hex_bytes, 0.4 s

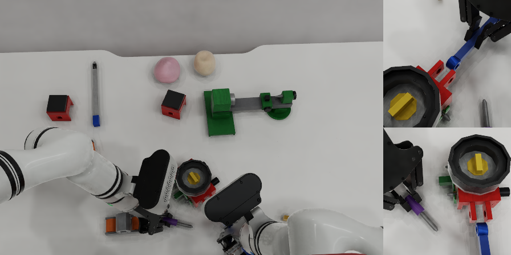R 77 762 158, -20 94 28, 80 -1 60, 10. L -54 781 181, 40 91 -9, -23 1 -97, 12. Camera 796, 0 90 45, 100 0 0

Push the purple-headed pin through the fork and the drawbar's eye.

800800800800800800FFF8288027AA8017FF7F7FFF
